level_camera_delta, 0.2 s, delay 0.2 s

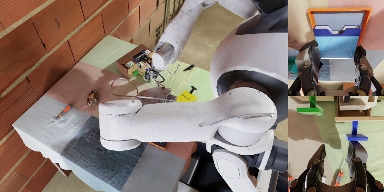R 27 939 828, -30 91 28, 70 1 71, 45. L 62 923 480, 1 100 1, 90 0 -44, 68. Camera 969, 0 80 60, 100 0 0

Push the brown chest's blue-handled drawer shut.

R473503529501500501501 L500500500500500500459
